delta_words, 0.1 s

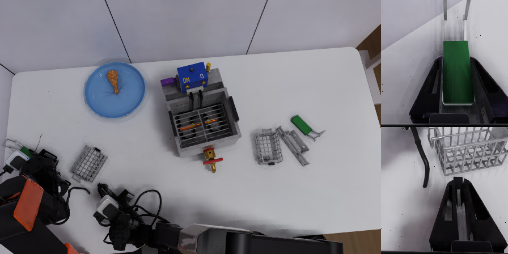R -259 807 38, -71 25 66, 68 0 73, 9. L -504 827 140, -73 41 54, 60 0 80, 28. Camera 837, 0 96 27, 100 0 0

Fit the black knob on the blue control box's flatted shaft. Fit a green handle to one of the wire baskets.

R right 1 down 1 away 2 tipaway 0 close 9 L away 1 close 28
